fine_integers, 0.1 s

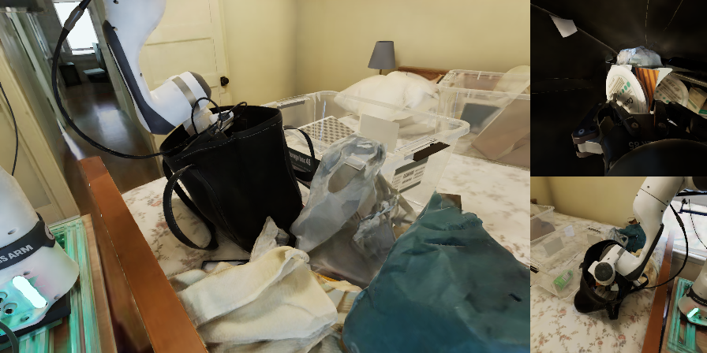R 505 57 113, 29 -59 -76, -50 58 -64, 63. Camera 190 -558 532, 46 74 -50, 84 -54 -4
50496,5738,11274,-9174,27079,-10576,6314

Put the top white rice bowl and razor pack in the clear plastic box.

50171,6093,13786,-9201,27091,-10567,2402
